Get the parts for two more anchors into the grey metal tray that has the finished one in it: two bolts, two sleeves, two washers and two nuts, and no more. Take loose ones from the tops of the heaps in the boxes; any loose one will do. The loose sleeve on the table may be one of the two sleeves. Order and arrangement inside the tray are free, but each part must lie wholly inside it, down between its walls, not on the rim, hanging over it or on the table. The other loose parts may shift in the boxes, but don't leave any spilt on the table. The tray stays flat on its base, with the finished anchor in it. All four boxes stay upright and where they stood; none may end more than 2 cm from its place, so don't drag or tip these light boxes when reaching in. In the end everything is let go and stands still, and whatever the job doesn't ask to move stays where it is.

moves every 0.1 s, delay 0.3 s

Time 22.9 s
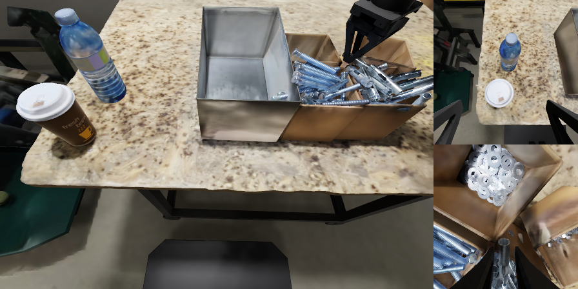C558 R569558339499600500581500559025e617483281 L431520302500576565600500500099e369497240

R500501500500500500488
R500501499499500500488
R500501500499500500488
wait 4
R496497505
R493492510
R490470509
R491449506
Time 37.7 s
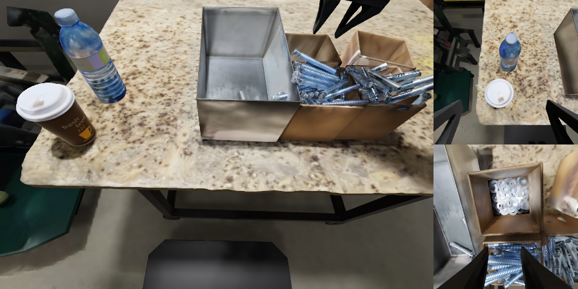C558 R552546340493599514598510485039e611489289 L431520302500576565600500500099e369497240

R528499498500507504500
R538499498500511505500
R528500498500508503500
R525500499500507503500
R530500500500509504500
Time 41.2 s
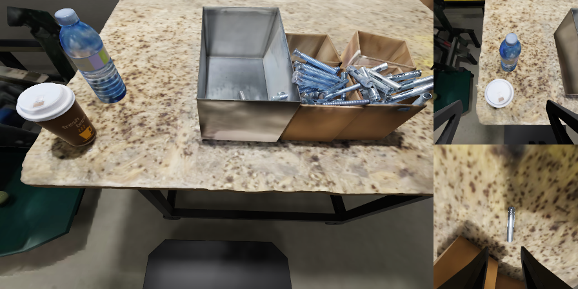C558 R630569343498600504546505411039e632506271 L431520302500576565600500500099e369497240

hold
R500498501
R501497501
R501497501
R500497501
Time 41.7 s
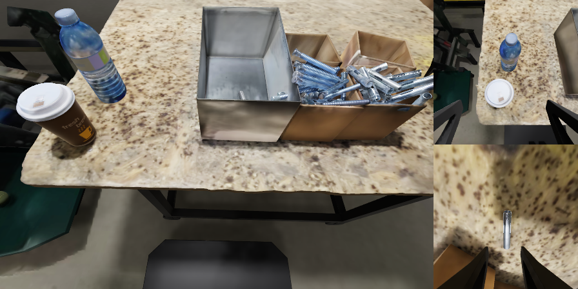C558 R630573342500600500544500410039e630506274 L431520302500576565600500500099e369497240

R500497501
R500497501
R500498501
hold
hold
hold
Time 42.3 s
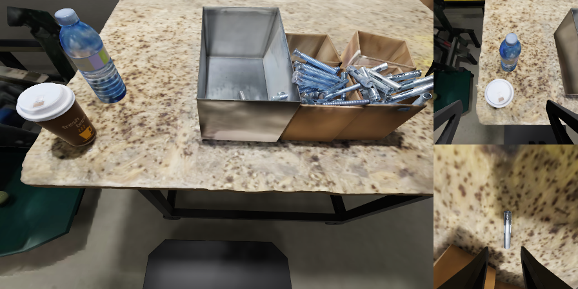C558 R630573342500600500544500410039e630506274 L431520302500576565600500500099e369497240

R499511498500500501489
R499519497500500501489
R498525495499500501494
R499523494
R498515496
R498512497
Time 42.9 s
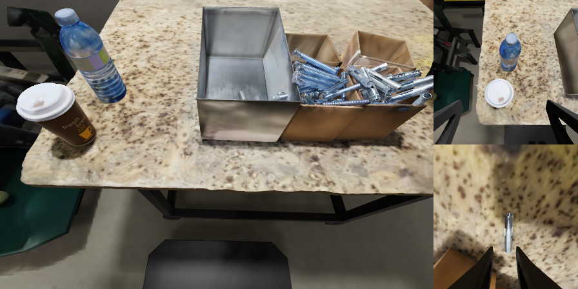C558 R631576342501600501544501410027e631507274 L431520302500576565600500500099e369497240

R499512497
R499512496
R500512497
R500511498
R500512497
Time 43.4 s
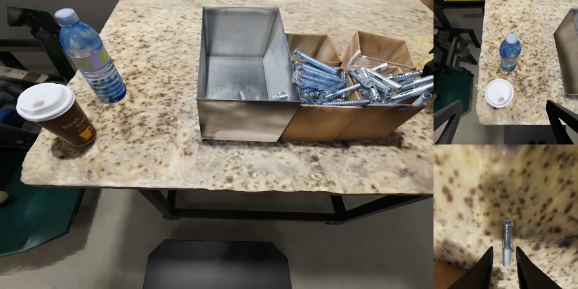C558 R630582341501600501544500410027e631512274 L431520302500576565600500500099e369497240

R499509498
R498506498
R498503499
R498503499
R498503499
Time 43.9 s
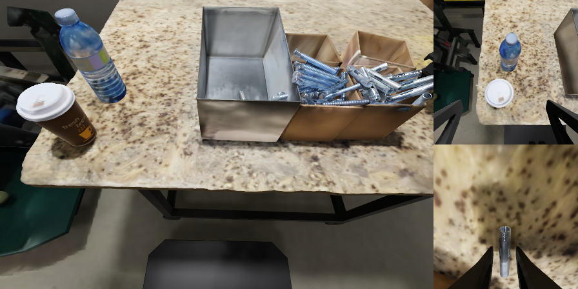C558 R631585341501600501544500410027e631513274 L431520302500576565600500500099e369497240

R498503499
R498503499
R499502499
hold
R499501500500499501472
R499501500500499501472
R501501499500500500486
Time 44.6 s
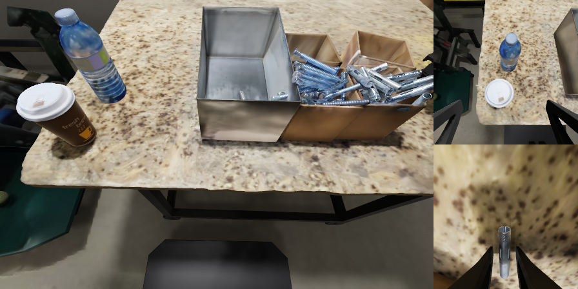C558 R630586341500600500544500410027e631514273 L431520302500576565600500500099e369497240

R501501499500501500488
R500501499500500500488
R501501499500500500488
hold
hold
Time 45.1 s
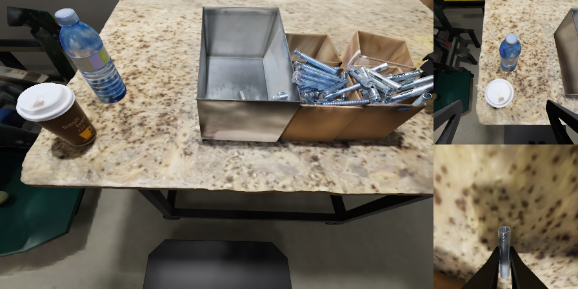C558 R630586341500600501544501410013e632513272 L431520302500576565600500500099e369497240

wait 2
R499477500505497502490
R499454500510494504490
R501434503515492505490
R502428505517493506490
R497433503516492505490
R494435503516491504490
R478445501513488502490e507493482
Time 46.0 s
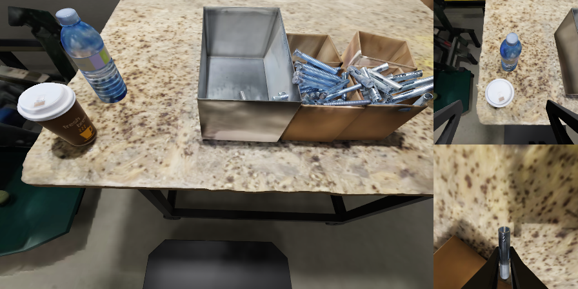C558 R629568341491599514551517416013e636508264 L431520302500576565600500500099e369497240

R465457499509486499490e503495492
R455477498504485498490
R459489498502487496490
R459492499502488496490
R469494501501491497490
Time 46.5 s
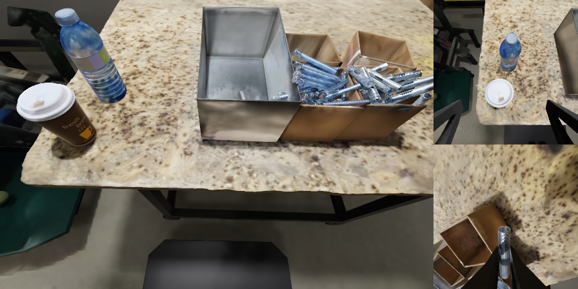C558 R619547340482595527564532430013e639503257 L431520302500576565600500500099e369497240

R470494501501491497490
R468494500501491496490
R458493499502488496490
R468493500502491497490
R471493499502491497490e492489511
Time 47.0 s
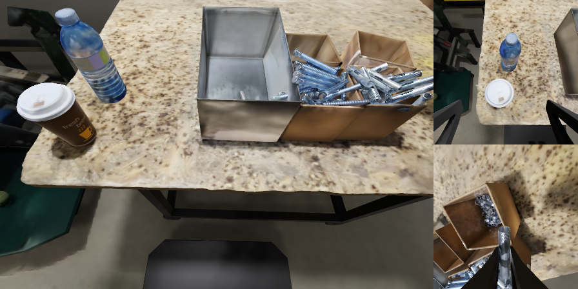C558 R604547339482596523574528439013e637502260 L431520302500576565600500500099e369497240

R468493499501491497490e490488513
R459492498501488496490
R468494500501491497490
R471495499501492497490
R469494499501491497490
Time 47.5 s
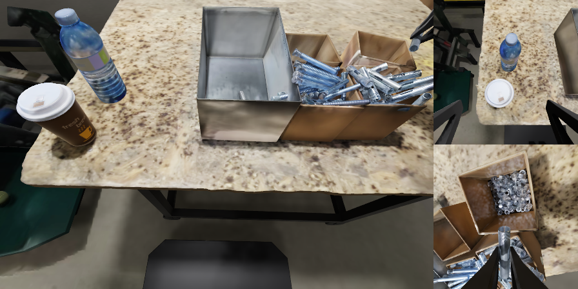C558 R588546339483596520584525451013e633499267 L431520302500576565600500500099e369497240

R458494498501488496490
R470494499502491497490
R471494498502491497490
R468494498501491497490
R461494498501489497490
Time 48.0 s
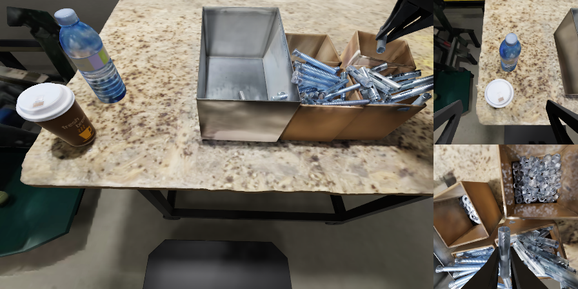C558 R573547338484597517591521463013e627498276 L431520302500576565600500500099e369497240

R469494499501491497490
R473494498501492497490
R469494498501491497490
R460494497501489497490
R470494498502492497490
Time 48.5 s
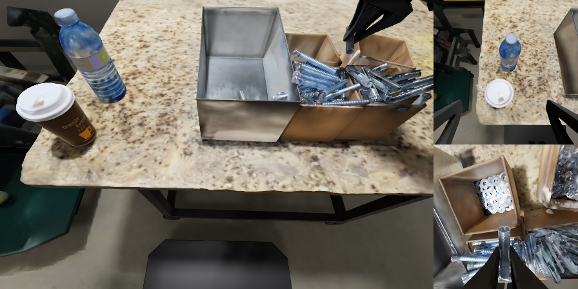C558 R560547337486598514595517474013e619496284 L431520302500576565600500500099e369497240

R474494498502492497490
R469495498501491497490
R461495498501489497490
R471494499502492497490
R475493501502494497490
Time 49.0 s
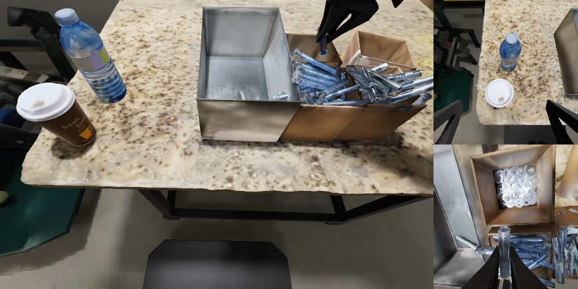C558 R545547335488599511598513487013e610493292 L431520302500576565600500500099e369497240

R471493502501492497490
R463494502501490497490
R473494502502493498490
R476495503502494498490
R472495503502493497490e471485507
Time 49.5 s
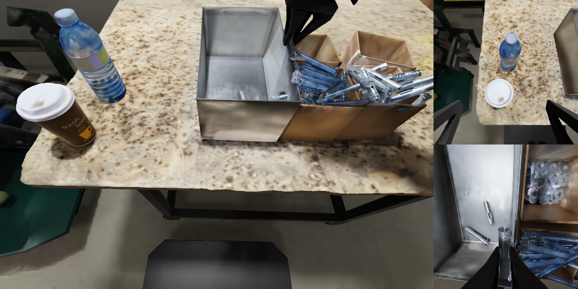C558 R528547333490599507599509504013e598491299 L431520302500576565600500500099e369497240

R464496504502491496490e462484509
R473494502502493497490
R484508504502497498490
R489521505502498499490
R486529503501498498490
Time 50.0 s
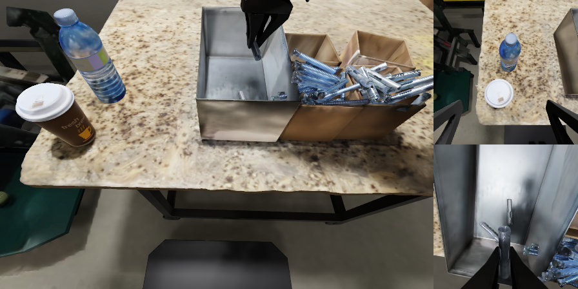C558 R513548332493600505598506519013e584489304 L431520302500576565600500500099e369497240

R490535500
R495533502
R501535503
R502523503
R502521503
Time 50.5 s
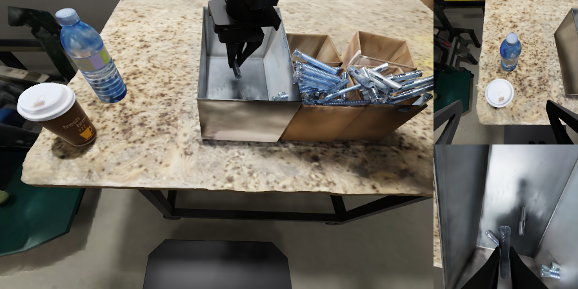C558 R509560332494600506598504521013e578495308 L431520302500576565600500500099e369497240

R501520506
R502524504
R502518503
R502511505
R501509506
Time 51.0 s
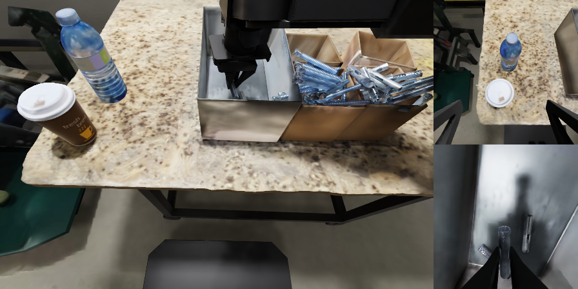C558 R509575332494600506598504521013e578506310 L431520302500576565600500500099e369497240

R501510505
R501509504
R501506505
R500504505
R501505505
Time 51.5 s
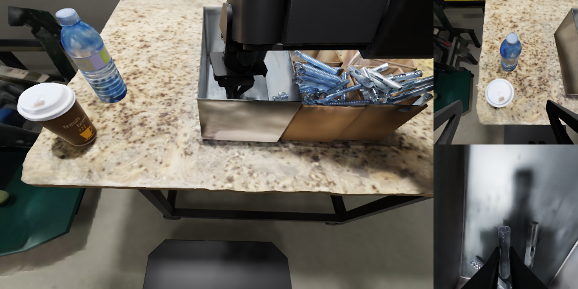C558 R509581332494600505598504520013e578511310 L431520302500576565600500500099e369497240

R500505505
R500506504
R500503504502500500514
R500500505502500500514
R500498505502500500512
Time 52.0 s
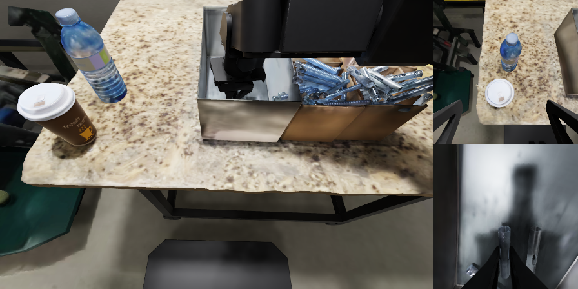C558 R510584332494600505598504520013e578513310 L431520302500576565600500500099e369497240

R500498505
R501498505
R501498505
R501498504
R500498503
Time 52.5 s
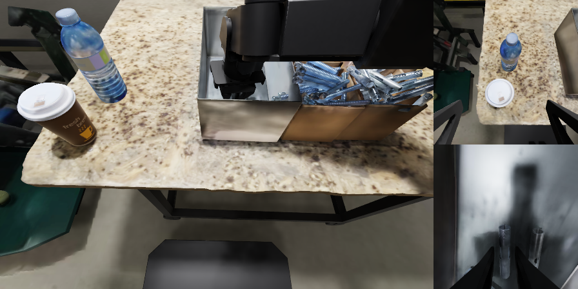C558 R509585332494600506598505520025e578514310 L431520302500576565600500500099e369497240

R500498502
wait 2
R500476501
R500453501
R499435503
R497435499
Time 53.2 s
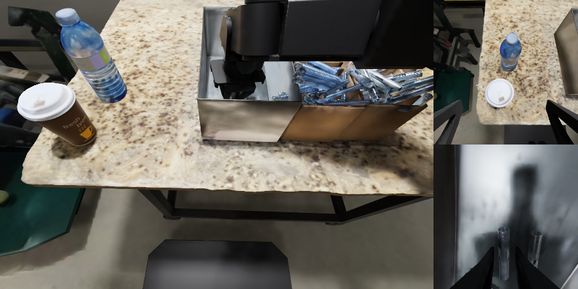C558 R510583333495600506598504520025e578510310 L431520302500576565600500500099e369497240

R503442496
R508444497
R521460500501499500509
R533478504501500500509
R539491502500500499505
